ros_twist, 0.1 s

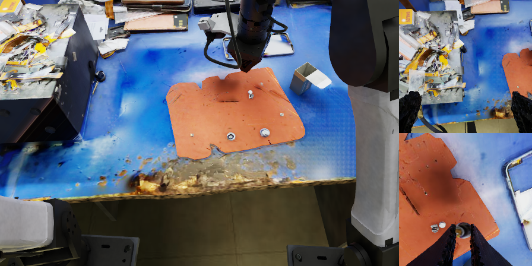R 403 -61 55, 7 3 -100, 94 -34 6, 17. L 275 273 318, 49 -1 -87, 0 -100 1, 94. Camera -82 -3 545, 53 6 -85, 6 -100 -3

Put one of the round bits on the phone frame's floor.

right_twist: {linear: {x: 0.130, y: -0.026, z: -0.013}, angular: {x: 0.16, y: -0.06, z: -0.46}}
right_gripper: {position: 0.013}
left_twist: {linear: {x: 0.000, y: 0.000, z: 0.000}, angular: {x: 0.00, y: 0.00, z: 0.00}}
left_gripper: {position: 0.094}
